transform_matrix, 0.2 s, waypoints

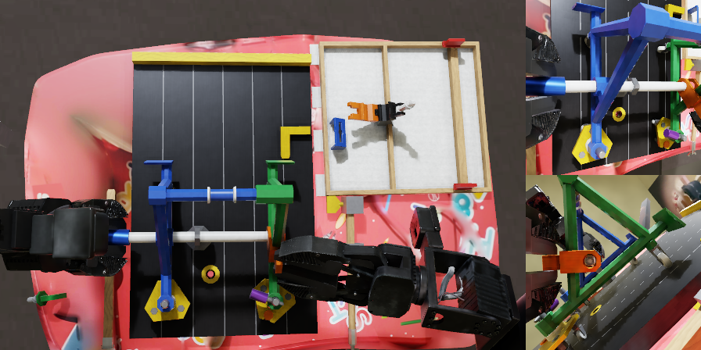R 289 -79 122, 18 97 -17, -65 -1 -76, 18. L 326 139 86, -1 -49 -87, -100 0 0, 21. Camera 301 7 858, 14 -8 -99, -1 -100 8
right matrix: 0.737 -0.653 0.175 0.289 -0.241 -0.012 0.970 -0.079 -0.631 -0.758 -0.166 0.122; gripper: 0.018
left matrix: -0.002 -1.000 -0.005 0.326 -0.870 0.005 -0.492 0.139 0.492 0.004 -0.870 0.086; gripper: 0.021

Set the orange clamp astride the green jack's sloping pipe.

right matrix: 0.737 -0.653 0.174 0.289 -0.242 -0.014 0.970 -0.079 -0.631 -0.757 -0.168 0.122; gripper: 0.002
left matrix: -0.003 -1.000 -0.005 0.325 -0.870 0.005 -0.492 0.135 0.492 0.002 -0.870 0.086; gripper: 0.004
